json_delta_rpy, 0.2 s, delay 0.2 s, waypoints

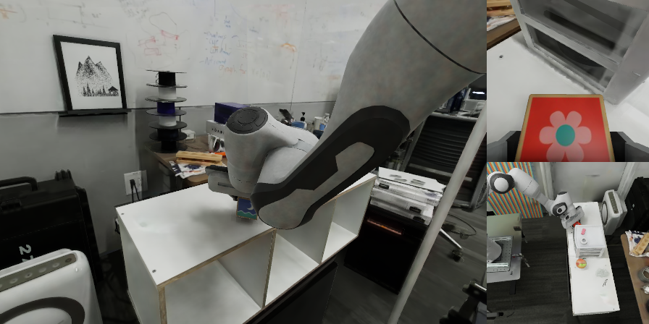R 661 165 352, 34 -41 -85, -78 -63 -2, 57. Camera 268 534 668, 71 -61 -37, -63 -78 7

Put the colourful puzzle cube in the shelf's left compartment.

{"arm": {"position": {"x": -37.7, "y": 20.2, "z": 58.0}, "rotation": {"roll": -0.3, "pitch": 1.0, "yaw": 0.3}, "grip": 0.67}}
